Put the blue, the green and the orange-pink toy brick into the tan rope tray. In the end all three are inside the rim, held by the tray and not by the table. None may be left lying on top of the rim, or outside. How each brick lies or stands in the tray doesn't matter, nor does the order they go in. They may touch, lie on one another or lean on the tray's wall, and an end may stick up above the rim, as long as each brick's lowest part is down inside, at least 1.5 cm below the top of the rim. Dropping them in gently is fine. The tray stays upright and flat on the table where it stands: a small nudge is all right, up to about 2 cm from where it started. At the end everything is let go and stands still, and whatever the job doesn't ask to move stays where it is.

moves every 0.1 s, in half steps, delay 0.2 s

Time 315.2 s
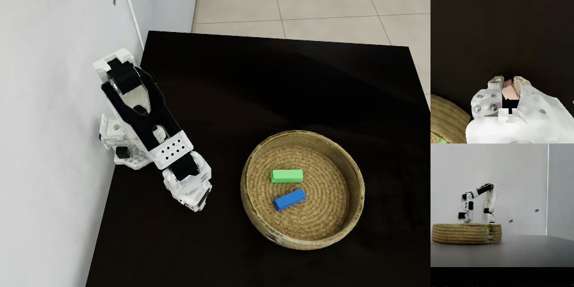C563 R491636287499600501415499552013

R518500535500480498500
R516498536500482498500
R515498538500484500500
R513500538500486500500
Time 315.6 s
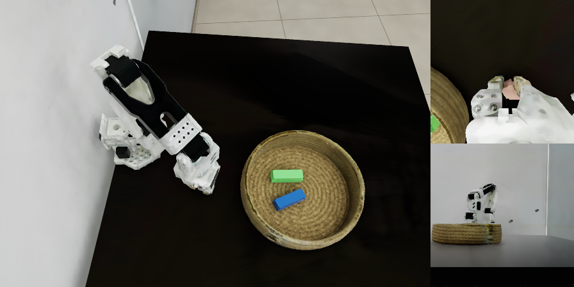C563 R495636294499600501407499537013

R513500538500486500500
R511500539500488500500
R511500539500490498500
R509500539500488500500
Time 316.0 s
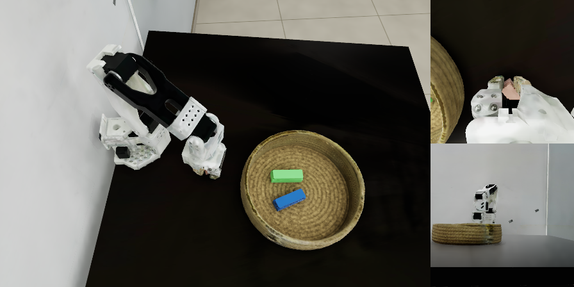C563 R498636301500600500404500528013

R509500539500488500500
R507500539500488500500
R505500540500484500500
R505498540500482500500
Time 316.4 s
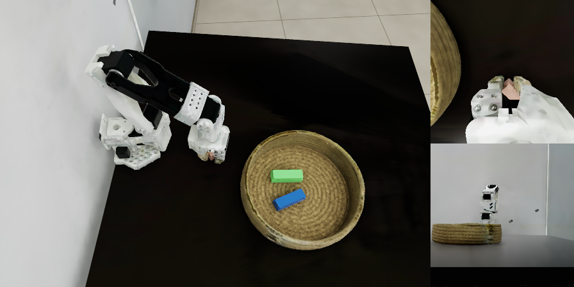C563 R500636309500600500402500520013

R505498540500480500500
R505500538500478500500
R500500535500480500500
R498500525500486500500
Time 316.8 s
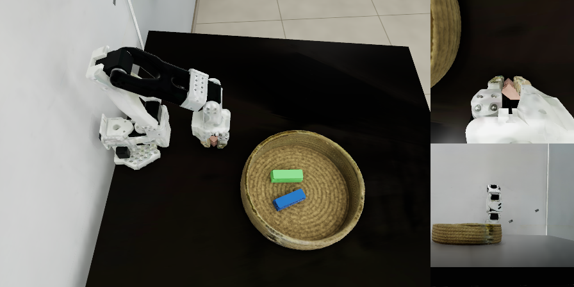C563 R501636317500600500400500507013

R498500521500488500500
R500500520500488500500
R499500518500488500500
R497500517500490502500
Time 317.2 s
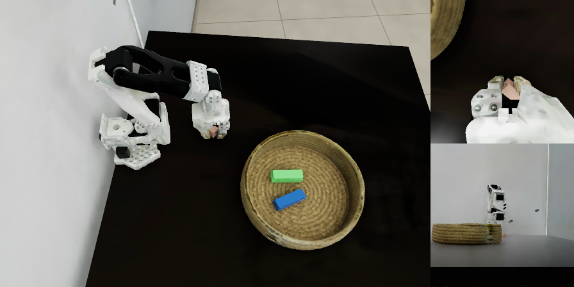C563 R500636322500600500400500496013

R498500511500494502500
R498500513500494500500
R497500515500490500500
R498500513500492500500
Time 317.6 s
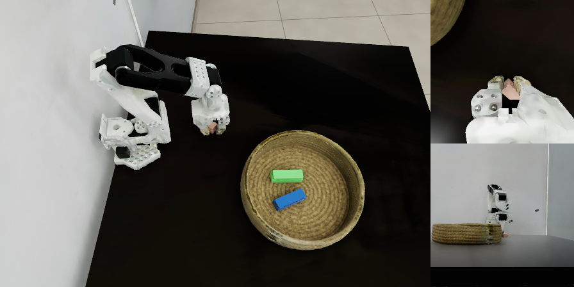C563 R500636324499600500401499490013

R499500508
R499498504
hold
hold
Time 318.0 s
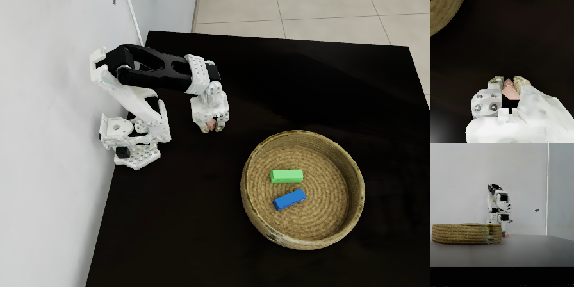C563 R500636326499600500401499486013

R501500504
hold
hold
hold
R498490502500490500500
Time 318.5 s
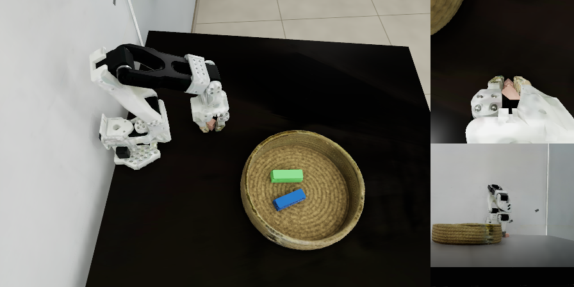C563 R500636326499600500401499486013

R498482502500482500500
R498476502500472498500
R494474503500466498500
R493478505500464498508
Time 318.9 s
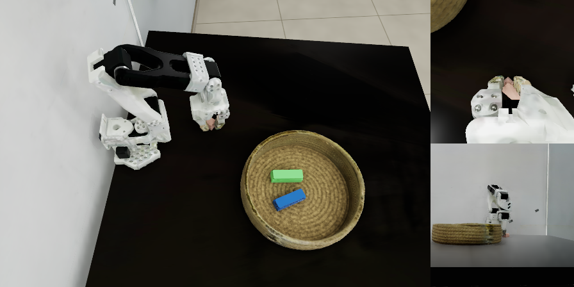C563 R499635326498600500402498481013

R491482506500464498508
R489486506500464498516
R487490504500462500512
R485492505500464500518
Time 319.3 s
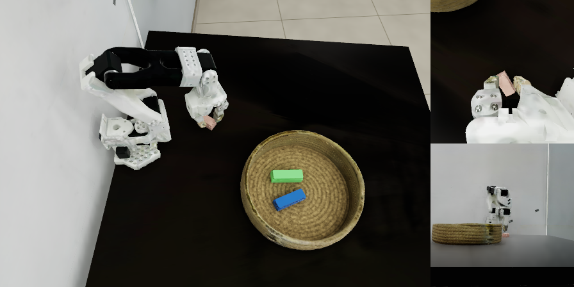C563 R498630327499600500411499455022

R485496505500466500512
R490498502500476500508
R488500502500480502509
R486500502500474500508
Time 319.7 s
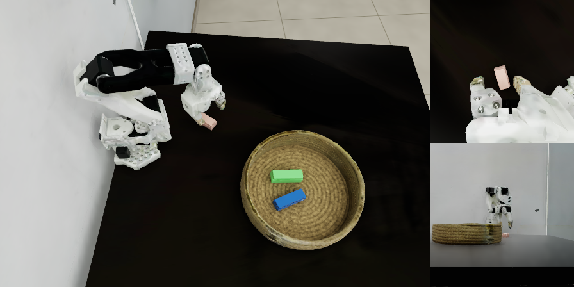C563 R496628328502600501424502435040

R486502502500474500505
R490504500500478502500
R494504499498486502500
R496502499
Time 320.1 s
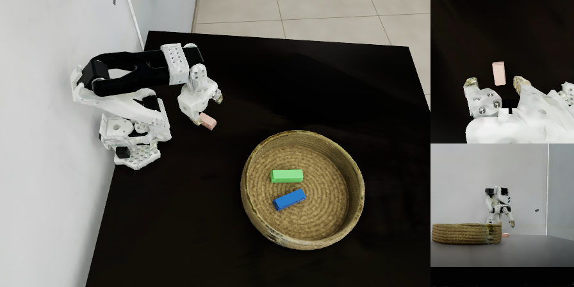C563 R494628329502600501436502423048

hold
hold
hold
hold
hold
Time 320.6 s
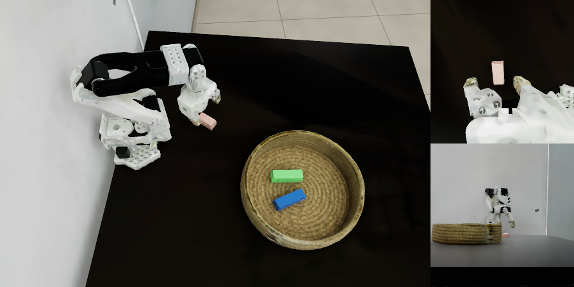C563 R494628329502600501439501421048

hold
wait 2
R503514506500498500492
R506526509500494500492
R501530508500496500494
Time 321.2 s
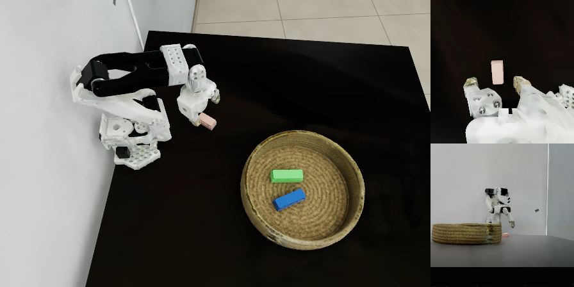C563 R493628329501600500439501420048

R500530502
R500522500
R500516500
R505508505500500500488
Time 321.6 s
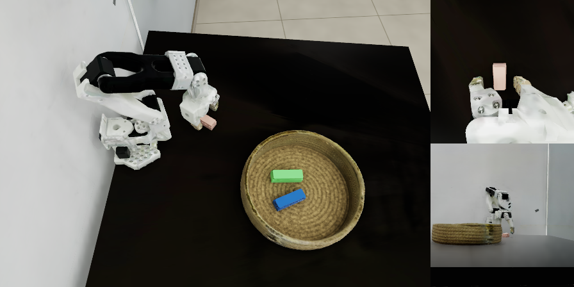C563 R494634330501600500442501419041

R506502509500500500488
R508500511502500498471
R510500510500502498477
R507500507500502500486
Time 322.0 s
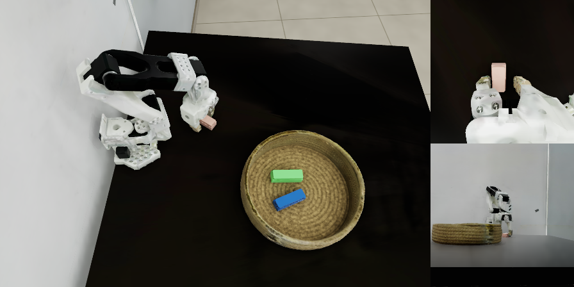C563 R493636330499600500443499418027

R505502503500502500491
R508490499502506498491
R511478494502508498491
R520466486501514496490
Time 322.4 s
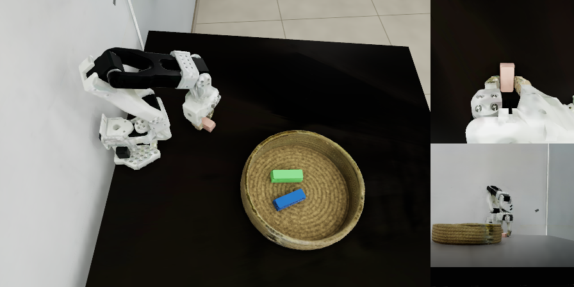C563 R494636331499600500443499418018

R526460477501520494490
R535456469501524494490
R539456465501526494490
R535466467501524494490
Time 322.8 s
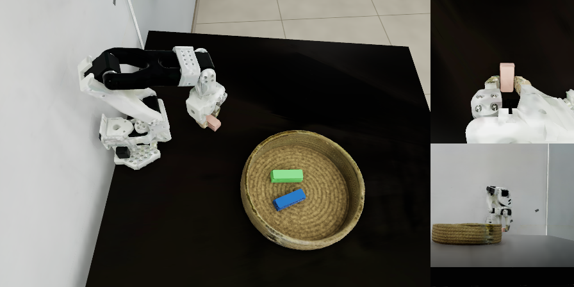C563 R498629328501600500434501425018

R530472472501520494490
R516486485500510498490
R507496495
hold
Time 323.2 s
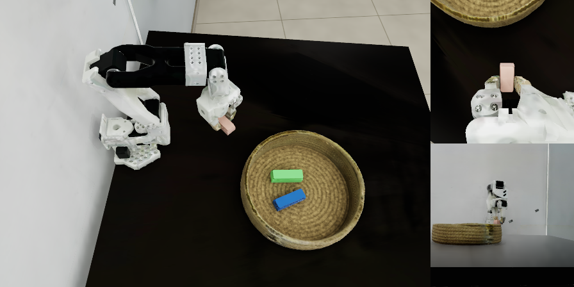C563 R504622322506600500424505435018

hold
hold
hold
hold
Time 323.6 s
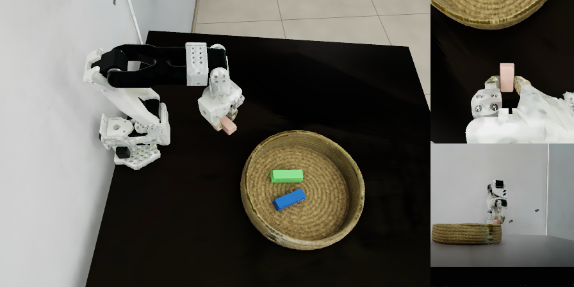C563 R505622322506600500424505435018

hold
hold
R510494488500508498490
R519488478500514498490
R529482469499520496490
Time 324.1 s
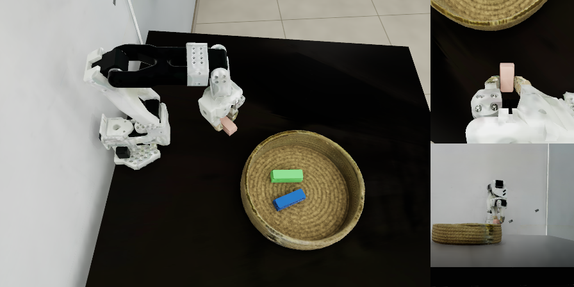C563 R505622322506600500423505436018

R536480461499524496490
R539482459499526496490
R543484458499526496490
R543490456499526496490
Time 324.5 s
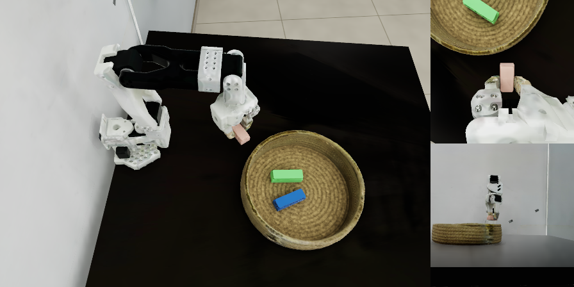C563 R512618314508600499414506449018

R543494454499528494490
R543502454501530496490
R543508454501528496490
R536520461502526498490
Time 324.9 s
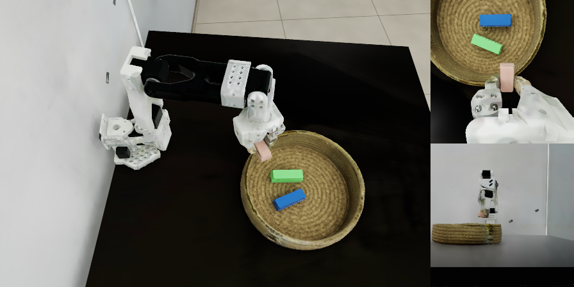C563 R521616305511599497407509465018

R529524470502522500490
R521520480502516500490
R514518485500512498490
R510518488500510500490
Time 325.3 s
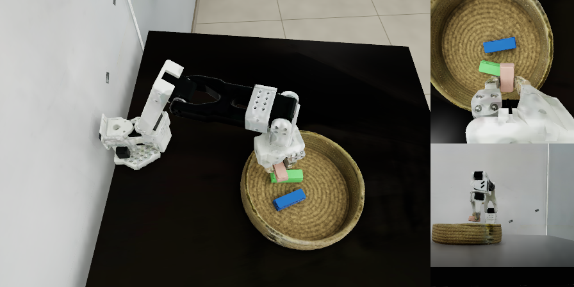C563 R528621297510599496402510480018

R510516490500510500490
R509514492500510498490
R505510495500506498490
R503510495500504500490
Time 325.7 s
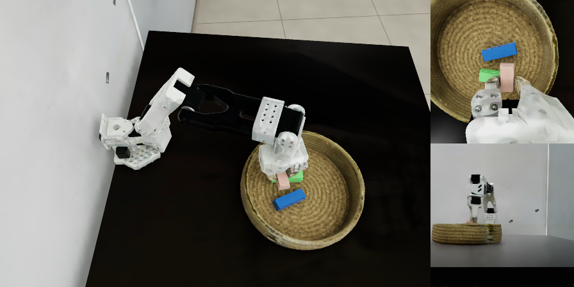C563 R529624296508600497401508485018

R505512495500506500490
R506514497500508500490
R508512497500506498490
R506506497
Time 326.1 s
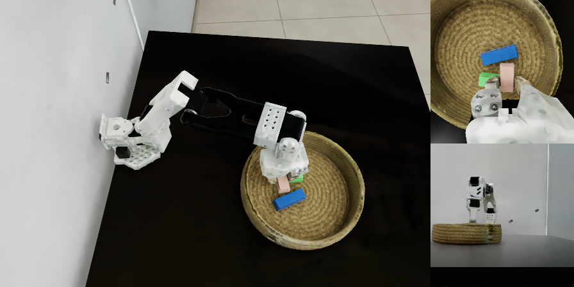C563 R530627295507600497401507488018

hold
hold
hold
hold
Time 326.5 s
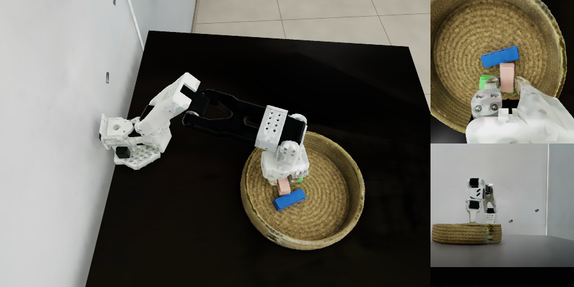C563 R530628294508600497401507489018

R502500500500502498526
R500500500500502500526
R500500500500502500520
R500500500500500500505
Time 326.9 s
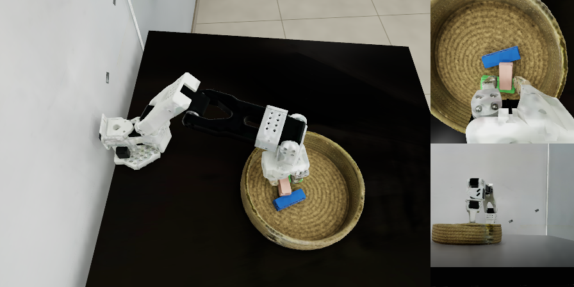C563 R531628294508600497401508490030

hold
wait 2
R498486500500500498500
R498472500499500496500
R494458503496500490500
